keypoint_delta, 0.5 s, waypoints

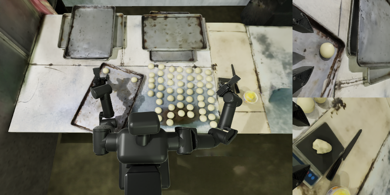R 694 1137 493, 50 73 46, 68 0 -73, 80. L -365 1164 601, -8 68 72, 99 0 11, 72. Camera 1274, 1 95 33, 100 -1 0

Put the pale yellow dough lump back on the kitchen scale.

done
